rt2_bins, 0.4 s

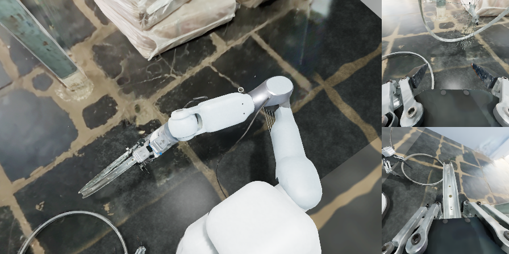R 403 179 534, 15 75 -65, 93 12 35, 30. L 171 389 295, 80 -14 -58, -16 -99 2, 101. Camera 133 76 1453, 27 -17 -95, -54 -84 0

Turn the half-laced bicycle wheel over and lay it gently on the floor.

0 157 148 138 127 142 103 255 128 128 128 128 128 128 0
